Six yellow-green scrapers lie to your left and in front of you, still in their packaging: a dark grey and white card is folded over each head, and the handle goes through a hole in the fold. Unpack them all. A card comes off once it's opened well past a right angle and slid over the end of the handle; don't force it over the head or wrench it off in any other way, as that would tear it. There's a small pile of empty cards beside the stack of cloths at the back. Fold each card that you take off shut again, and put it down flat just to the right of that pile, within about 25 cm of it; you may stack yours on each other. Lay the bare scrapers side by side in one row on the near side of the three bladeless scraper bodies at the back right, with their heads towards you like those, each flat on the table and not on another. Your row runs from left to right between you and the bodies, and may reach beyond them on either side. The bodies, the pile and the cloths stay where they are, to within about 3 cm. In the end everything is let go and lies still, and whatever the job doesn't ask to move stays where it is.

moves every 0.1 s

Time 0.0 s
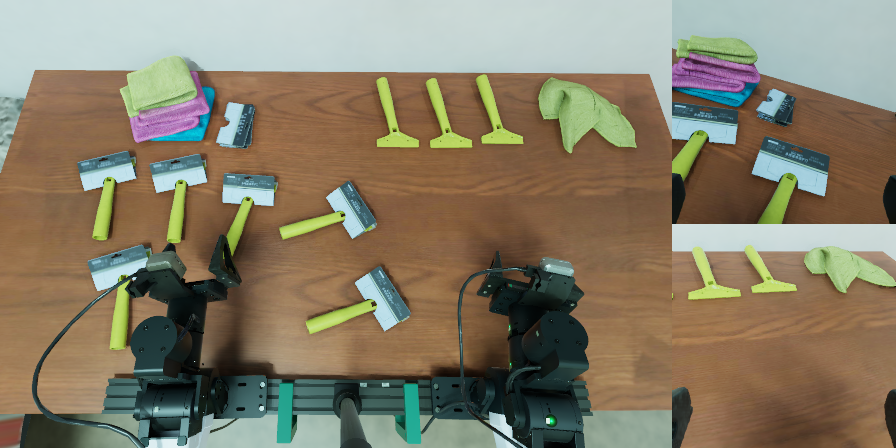C571 R585661290526534590596491475095 L444656296495514599596475508094

L502488500494503504500
L503476501489507509500
L510459504484514516494
L519445507484522521494
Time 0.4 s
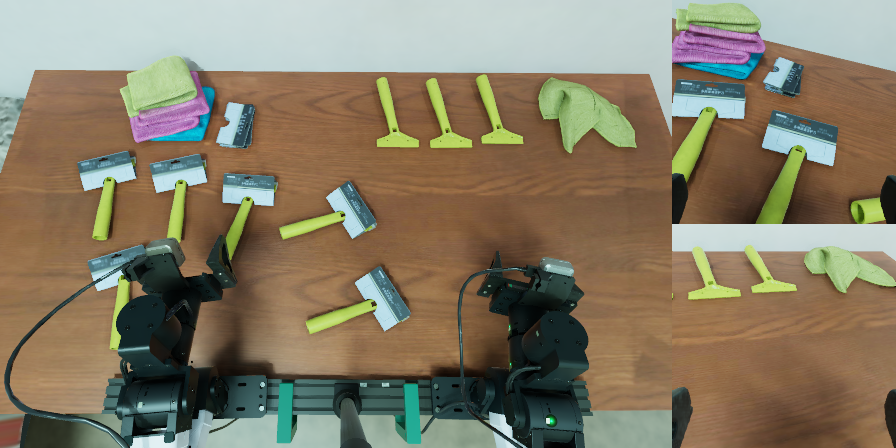C571 R585661290526534590596491475095 L445654296499536593598483507090

L532458511484528522491
L540472515486532522494
L549489517488534520492
L552496519489534517495
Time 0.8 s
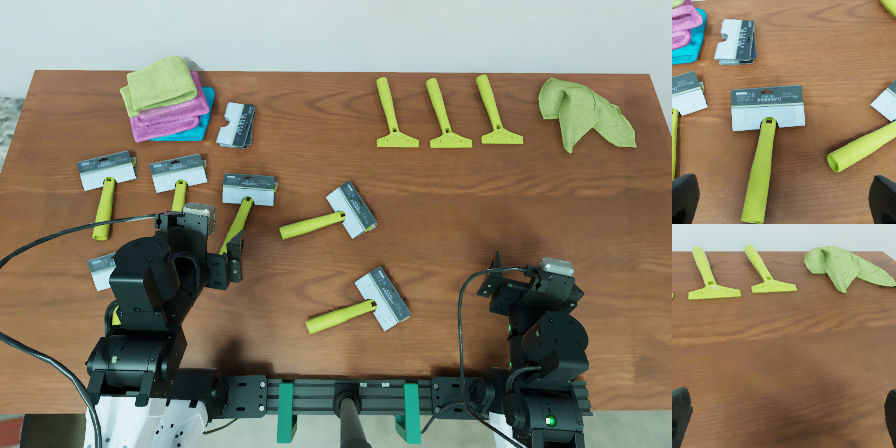C571 R585661290526534590596491475095 L456651300517559579598500479080

L552502519492533514493
L552504520494533511495
L551507519495534508493
L551505520497536505495
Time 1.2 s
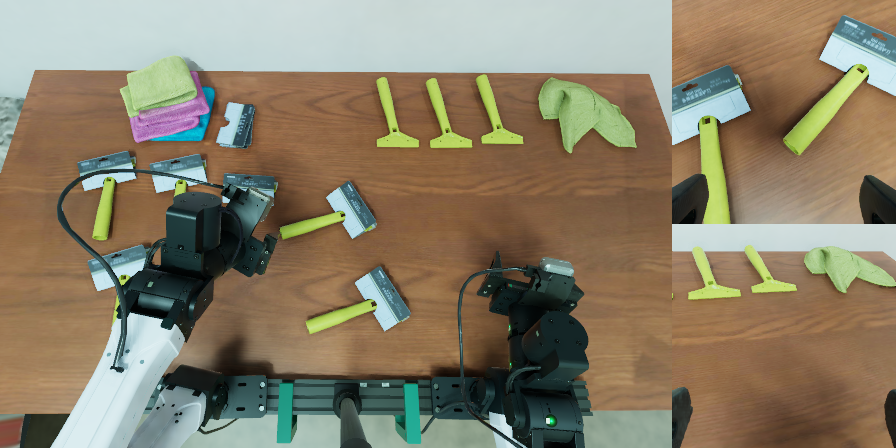C571 R585661290526534590596491475095 L471661305531575558585504448071

L548507519499538502493
L545510516500540500495
L538514512501542497492
L532515509503543494494
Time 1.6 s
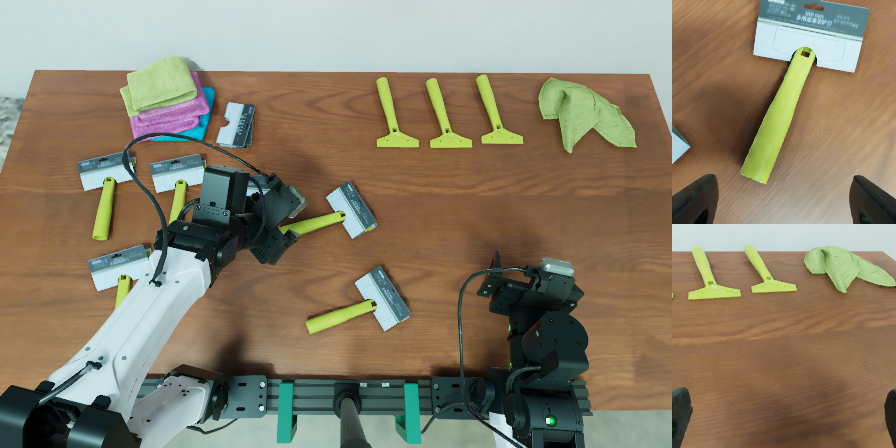C571 R585661290526534590596491475095 L481672308547581535561498421061

L523512506505538491494
L514507506507532490500
L510495507508522491500
L509487508509514492500
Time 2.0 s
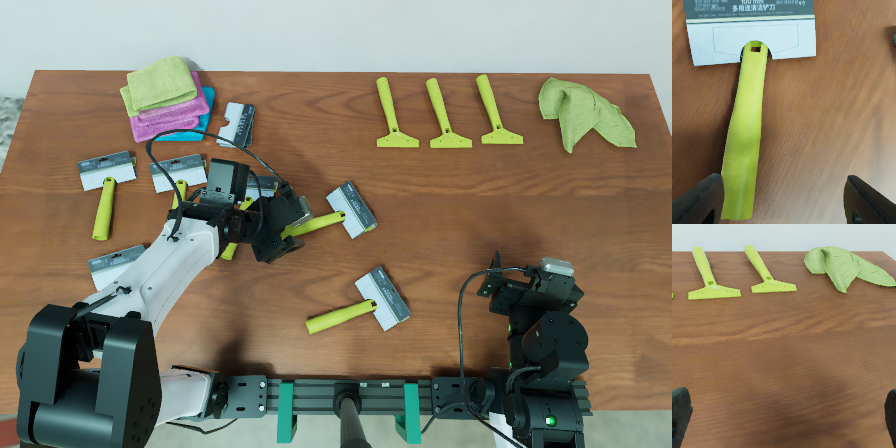C571 R585661290526534590596491475095 L484679308559579519538494408057

L508483508508508494500
L506484509506505495500
L505485509506504495500
L505485510505503496500
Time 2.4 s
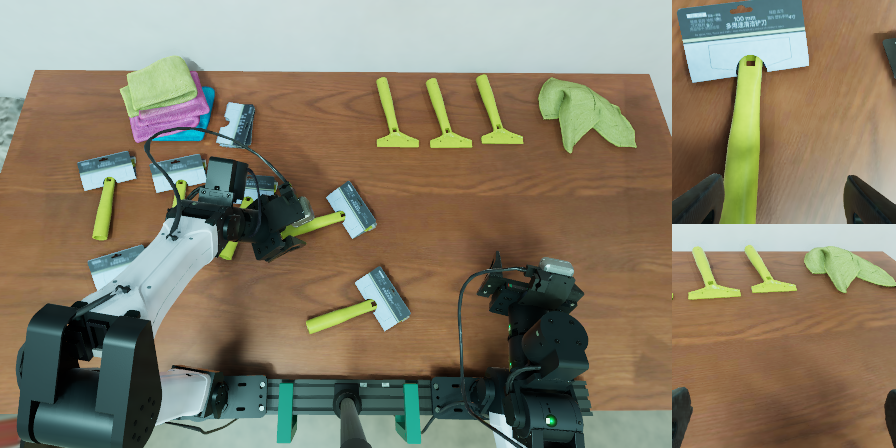C571 R585661290526534590596491475095 L485677308562576519534496406057

L503488507504502497500
L502493505502501498500
L500497501
hold
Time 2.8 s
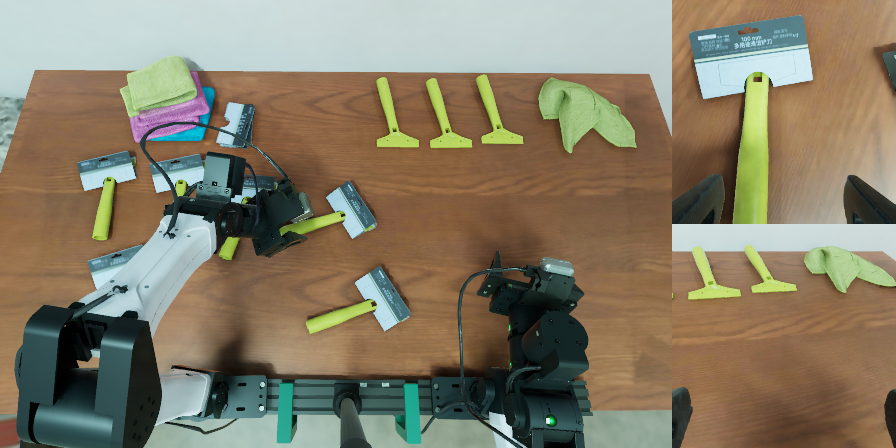C571 R585661290526534590596491475095 L486675310564574520532498405057

hold
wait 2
L496514506
L492527512
L490541515499499500495
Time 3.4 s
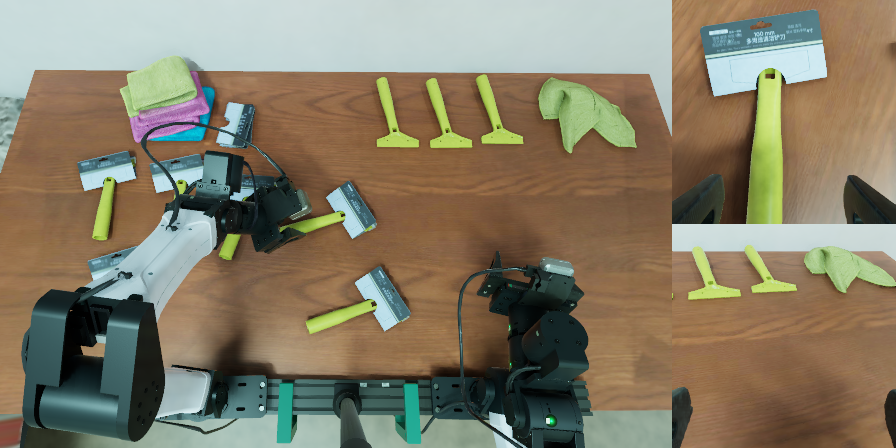C571 R585661290526534590596491475095 L484679314564574522533500406056

L490549511498499501495
L493548503
L495549495496501500500
L497542488495501500500
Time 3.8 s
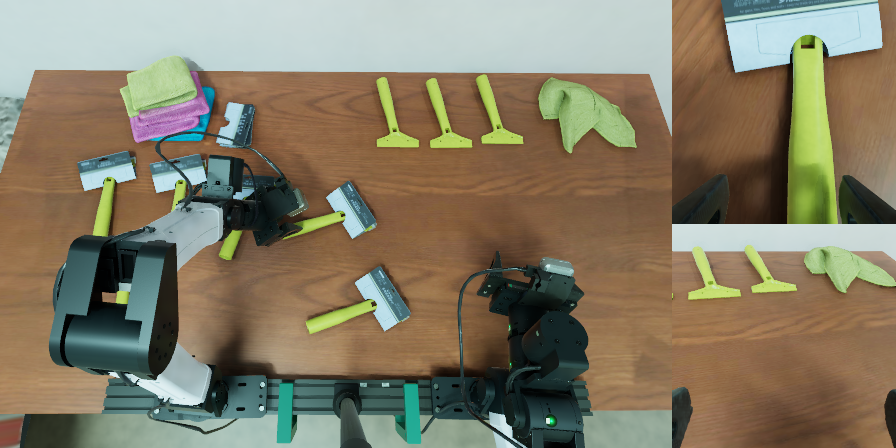C571 R585661290526534590596491475095 L482691320564573524534502406052

L498536485495501500500
L500523485496501500500
L500516485496500501500
L500512486496500501500
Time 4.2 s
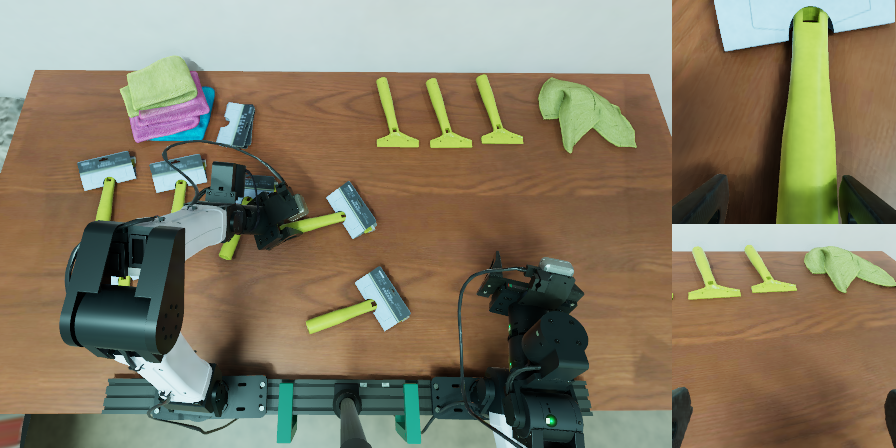C571 R585661290526534590596491475095 L482696319564573523534501406052

L500511486496500501500
R498501501492494497500 L499511487496500501500
R496502501483489494500 L500511487497500501500
R488502505474479491491 L500508489497500500460
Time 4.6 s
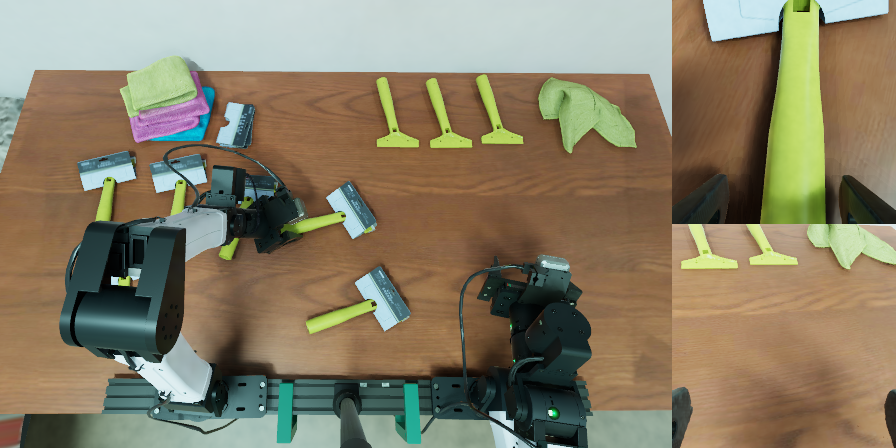C571 R586666289524547585597486480093 L482697317564574522534499406042

R479492511472470489491 L500506493498500500460
R468494518474463489489 L501485502501500500470
R461498522477460491494 L501467508504500500474
R454502525481460493491 L501450510505500500474
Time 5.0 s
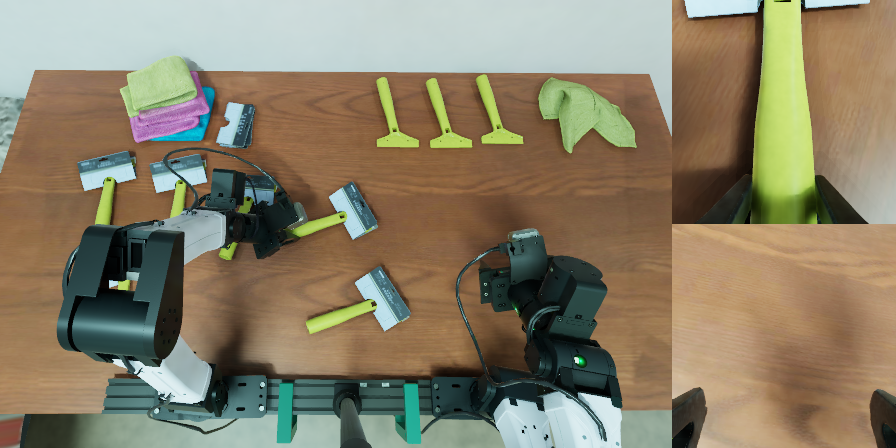C571 R578669293503574568596479518079 L482696313564575518534494406027

R449504528484460495494 L501436516508500500474
R447505530488461498492 L499436516510503500490
R446505532490463501494 L496443510509505500490
R444506533493463503492 L487461499508514501490
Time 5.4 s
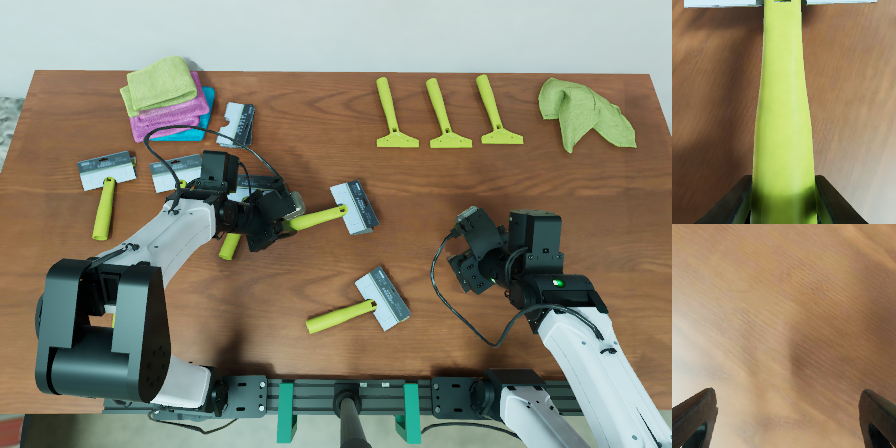C571 R562676300482587545581488557069 L481683312563576514531492405027

R443504536496463506495 L478473493508522501490
R443505534497462509492 L481493498510522499490
R442506533498461511494 L490513505512520498490
R443506531500459515492 L498520506509513498490
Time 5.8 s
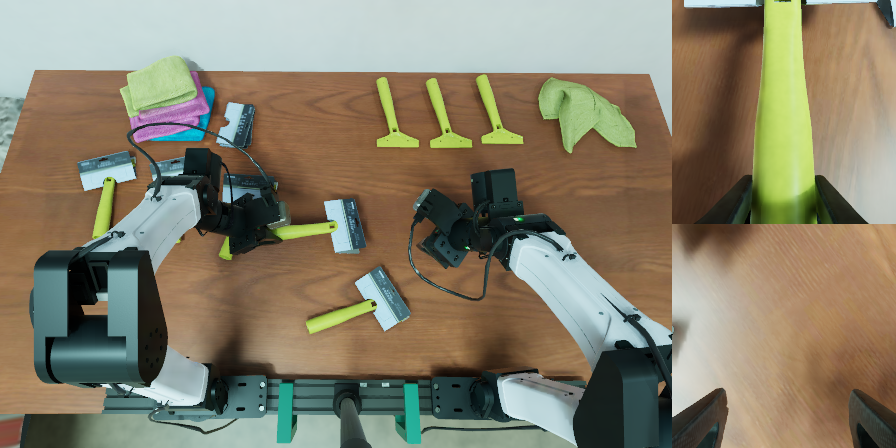C571 R547683309462589525557501582059 L475685308563577503514493401027

R444506530501459517494 L502515507507506497490
R449506524503458521491 L502516505505502497490
R452506520504457524494 L502523500
R461504514507457528491 L502525497499500500490
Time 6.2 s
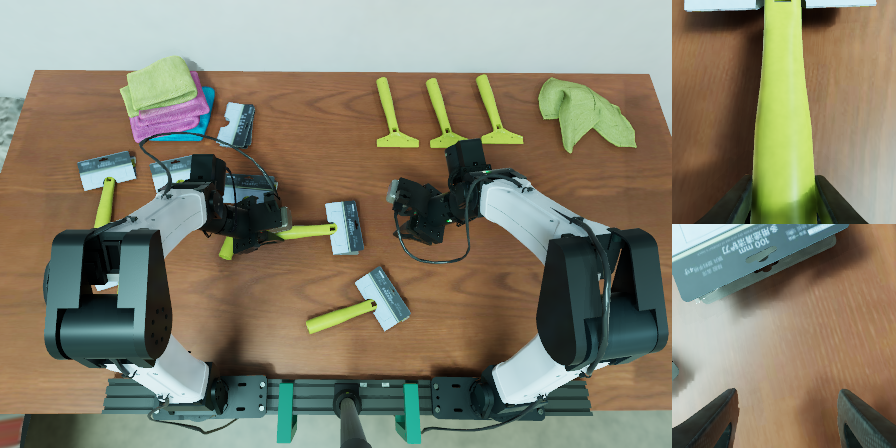C571 R534689316442581501521514597047 L475692310564577506511499401027

R468503513510458532493 L502522497498500502490
R478499510513465531492 L501513499499500504490
R487497511515472530495 L500509499499500505490
R493492510515482523500 L501504498499500505490
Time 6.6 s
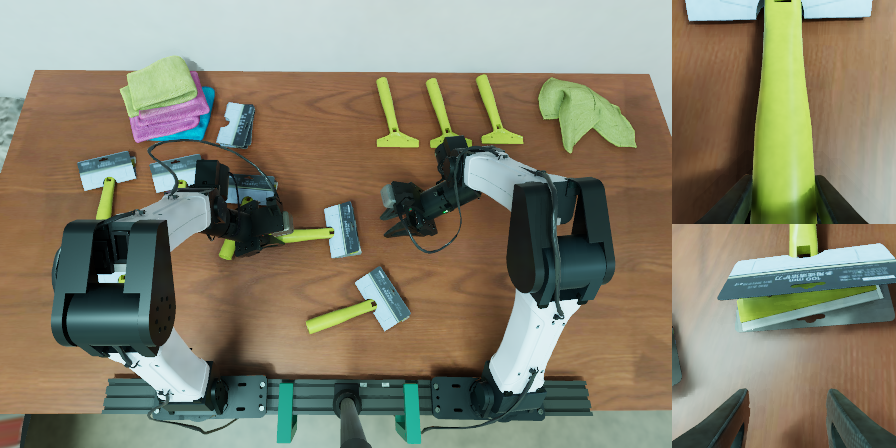C571 R529692316426564479484514598038 L475696310562578506511499401027

R494491511514490516500 L501503498499500505490
R496491510510495511500 L499503499499500505490
R497493509506498507500 L498503499499500505490
R498495508504499505500 L498503500500500505490
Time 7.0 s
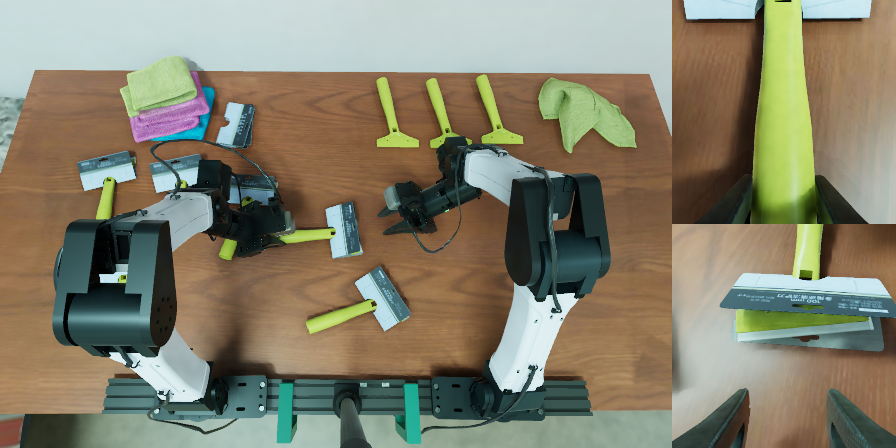C571 R528691317422559479477504597038 L475696310562578505511498401027

R499496507502500504500 L498503500500500505490
R499497506501500503500 L497502500500500505490
R500499503 L497502500500500504490
L497502500500500504490
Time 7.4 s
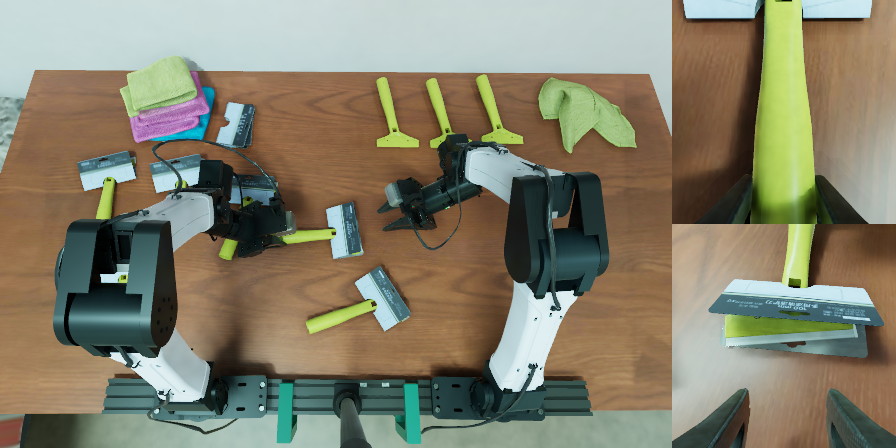C571 R528690318420557480477502597038 L476696310562579505512497401027

L497502501501500504490
L497501501501500504490
L497501500500500503490
L497501500
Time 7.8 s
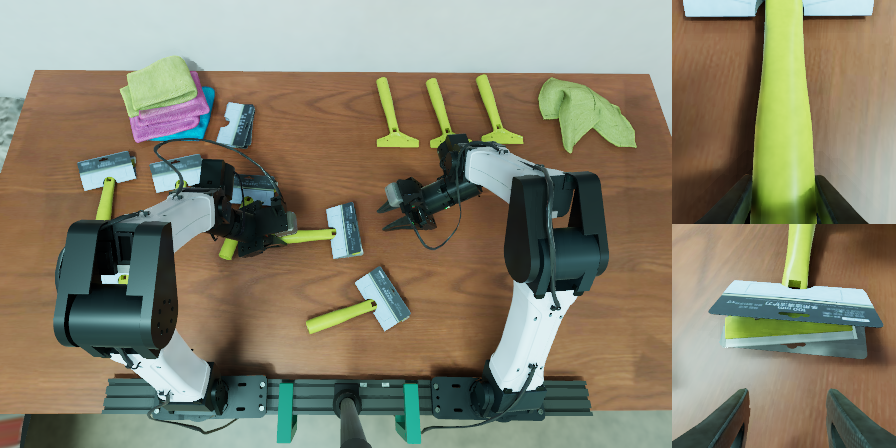C571 R528690318420557480477502597038 L476696310561579505511498401027

L497501501
L497501501
R489511495500510502500 L497501501500500504490
R479522490499519505500 L497502501500500506490
R472517480491516503500 L497502501500500508490
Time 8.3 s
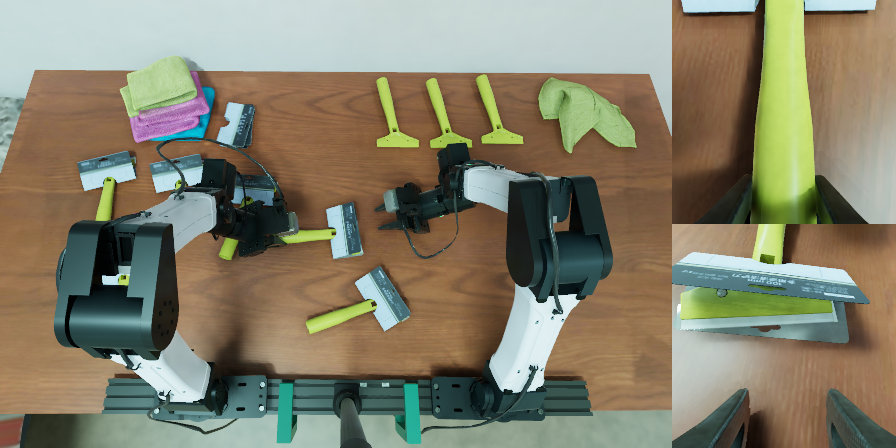C571 R526697320417555494487491599038 L475696310558581505511499401027

R466503478484508501500 L497502501499500507490
R462494486489502500500 L497501501499500506490
R462492489494501499500 L497501500499499504490
R468490489495502499500 L498501500
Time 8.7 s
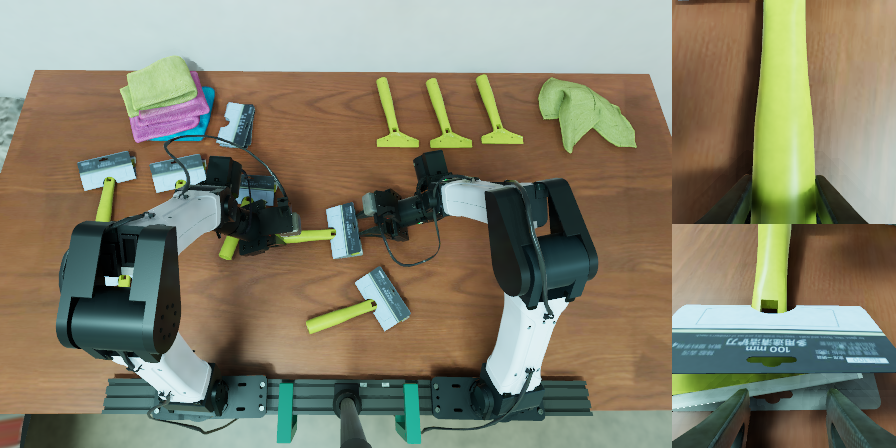C571 R514698318416553491489498599038 L475697310552585505510499400027

R472489488495502499500
R478482490496503498500
R478475490498502497500
R479474491500501495500
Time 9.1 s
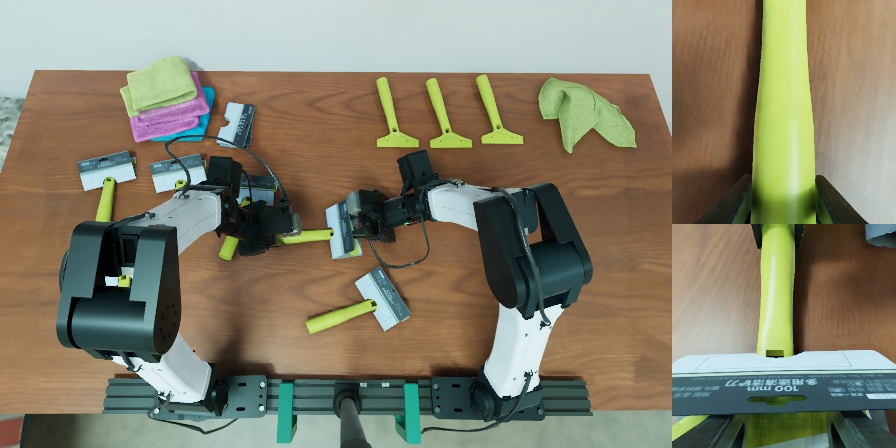C571 R507694316416554490490502599038 L475697310551586505510499400027

R480476491501500493500
R483490493501500492507 L501500500500499494490
R484498498502500493507 L501502500501499489490
R496508502503501496511 L503502499501500487490
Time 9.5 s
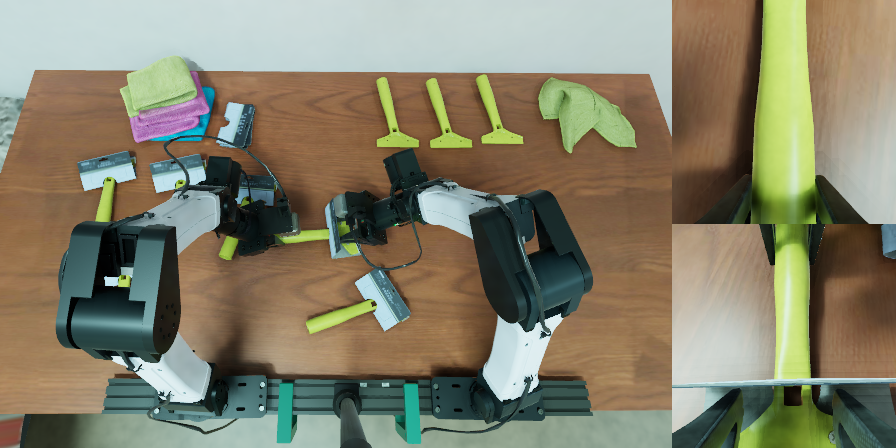C571 R503693314420559489489504599046 L474697311552585505511499401027

R506517503503501498508 L504503497500500486490
R502519501 L508502496499502487490
R496520496 L510501495499503488490
R484514493 L510501495500503489490
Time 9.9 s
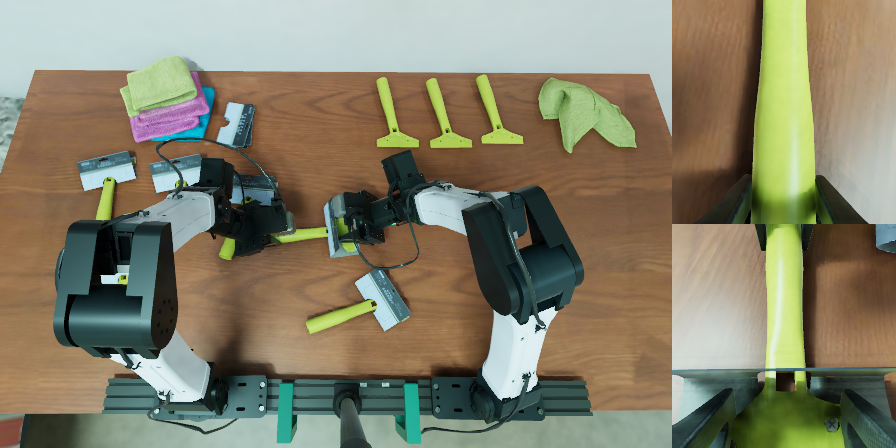C571 R502696316419558491489500599052 L473698311554584506513499401027

R475511491499500497500 L510501495500503489490
R475510487497500496500 L510501495499502490490
R480509489496501496500 L510500495499502491490
R490507496498502497500 L510500494499502492490
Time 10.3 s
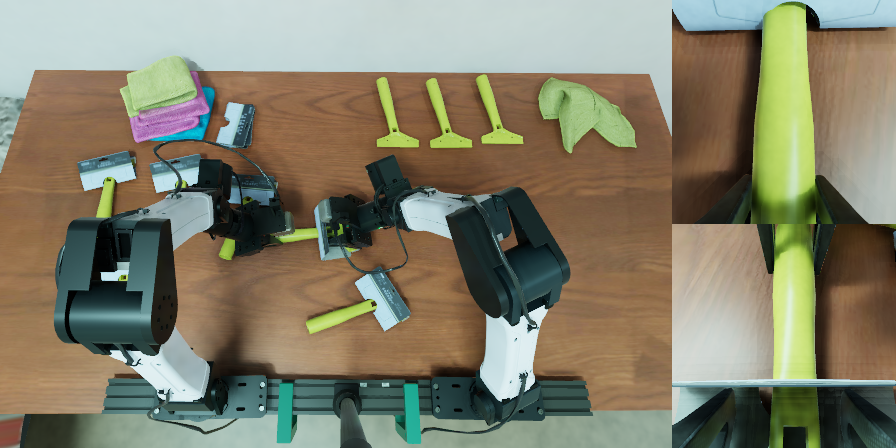C571 R496697314419558489487501599052 L473698311558582507512500401027

R494506498499502497500 L508500495499502494490
R496507498499502497460 L507499495499501495490
R497507497499502497460 L506499495499501496490
R497508497499502496468 L505499496498501497490
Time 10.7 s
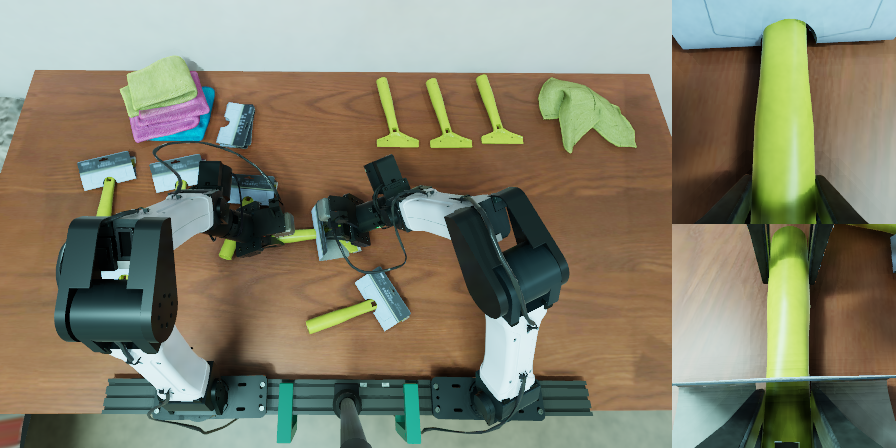C571 R495697314419558489488501599023 L474698311559580507511500401027

R498508497499502496478 L505499496498501497490
R498508498499502496478 L505499497
R498508497499501497478 L504499498
R498507497499501497490 L502485503501500498519
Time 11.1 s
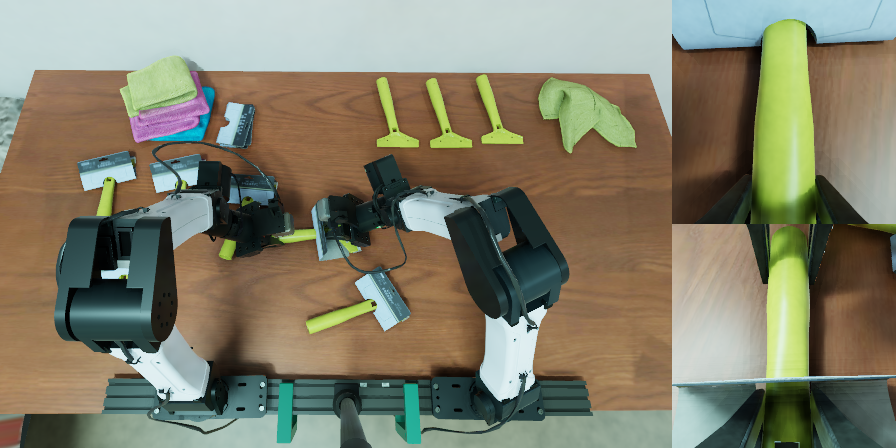C571 R495697314419557489488501599023 L474698311560580506511499401028

R498507497499501497490 L500472508503499498519
R498506497500501497490 L495457507502492500515
R501504499500501497490 L488443514505485502500
R504503501500502497490 L491444514502465504500
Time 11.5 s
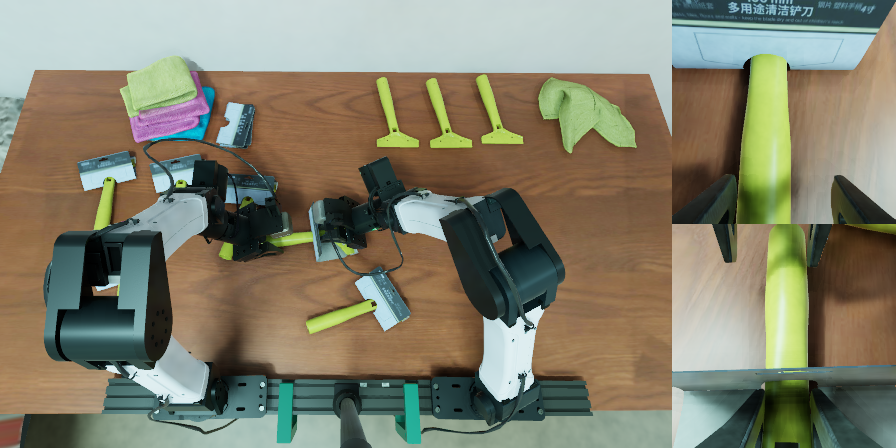C571 R493697312419558488487502599023 L474691308561579506518494402045

R505503503500502497490 L493456513497446507500
R505503503501502497490 L495474504490434504500
R505503503501502498490 L495484500486429500500
R505503503501502497490 L493487500488427494500
